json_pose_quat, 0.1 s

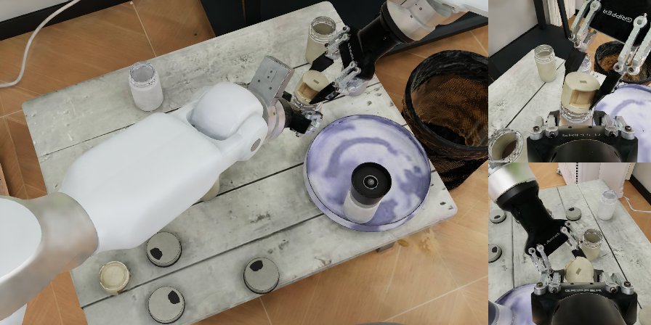R 586 -160 456, 16 61 -78, 96 -27 0, 46. L 586 -156 405, 34 -61 -72, -87 -49 0, 54. Camera 123 156 1265, 42 -18 -89, -39 -92 0
{"right": {"position": [0.586, -0.160, 0.456], "rotation": [0.203, -0.751, -0.571, -0.263], "gripper": 0.046}, "left": {"position": [0.586, -0.156, 0.405], "rotation": [0.190, 0.800, -0.467, 0.326], "gripper": 0.054}}

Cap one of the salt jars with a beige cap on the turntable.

{"right": {"position": [0.586, -0.152, 0.457], "rotation": [0.182, -0.760, -0.578, -0.236], "gripper": 0.001}, "left": {"gripper": 0.013}}
